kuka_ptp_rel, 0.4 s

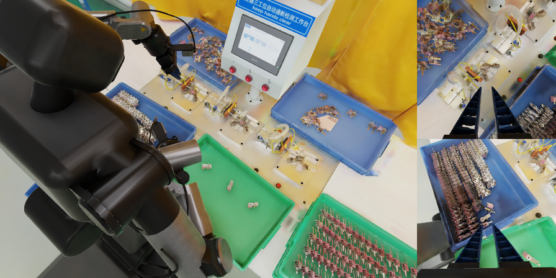R joints -1 -41 38 -145 150 -77 81, 195 -37 87, 21 50 -84, 92 -38 0, 21. L joints -62 54 -53 -87 -104 -65 -85, 482 152 128, 27 -28 -92, -73 -68 0, 22. Camera -58 -435 959, 39 31 -86, 62 -78 0

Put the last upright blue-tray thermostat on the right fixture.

R: PTP_REL {A1 -0.92, A2 2.33, A3 1.77, A4 3.16, A5 1.79, A6 0.75, A7 -0.57}
R: GRIP(22.5)
L: GRIP(21.7)
